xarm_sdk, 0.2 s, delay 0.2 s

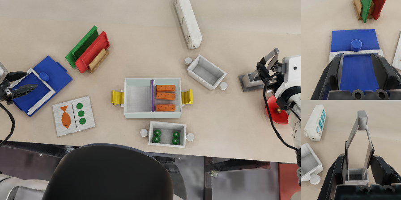R 397 -276 106, 83 30 -47, 35 -94 1, 35. L 272 345 53, 64 -50 -59, -61 -79 0, 41. Camera 76 -27 682, 30 5 -95, 17 -99 0
right.set_servo_cartesian([396.8, -276.1, 106.3, 179.1, -62.2, 21.1])
right.set_gripper_position(365)
left.set_servo_cartesian([272.3, 344.9, 52.8, 179.6, -54.1, -37.4])
left.set_gripper_position(436)

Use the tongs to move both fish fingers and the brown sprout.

right.set_servo_cartesian([391.4, -277.1, 93.7, 178.3, -68.5, 22.0])
right.set_gripper_position(334)
left.set_servo_cartesian([272.4, 345.2, 53.0, 179.6, -54.1, -37.3])
left.set_gripper_position(439)
